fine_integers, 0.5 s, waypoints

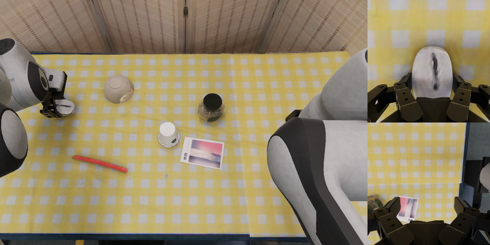R 325 -249 294, -3 -1 -100, -100 -1 3, 85. L 585 456 15, 0 0 -100, -100 -4 0, 60. Camera 161 -15 851, 40 1 -92, 2 -100 0
32512,-24900,29440,22135,-21903,-286,8493,58455,45608,1493,22572,-21795,-41,5959

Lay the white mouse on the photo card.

32508,-24901,29436,22134,-21902,-288,8494,58152,44931,12099,22551,-21752,-49,2554
